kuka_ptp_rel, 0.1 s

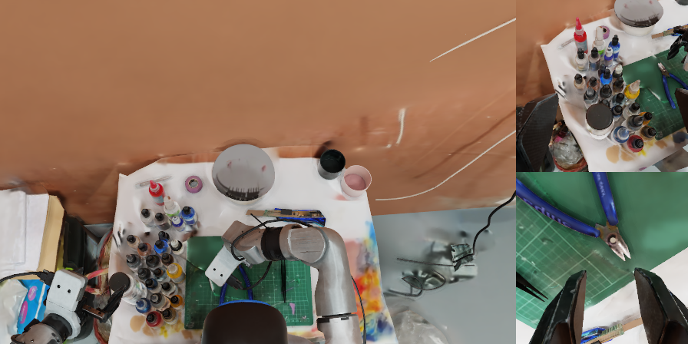R joints -105 -15 110 6 32 25 46, 251 29 66, 3 3 -100, 63 77 4, 32. L joints 48 64 104 -35 -70 76 -55, 160 276 278, 73 -34 -59, -40 -92 3, 82. Camera 14 -6 1121, 39 -1 -92, -2 -100 0

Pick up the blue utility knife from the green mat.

R: PTP_REL {A1 0.40, A2 -1.05, A3 0.04, A4 0.37, A5 0.28, A6 0.01, A7 -0.08}
R: GRIP(36.7)
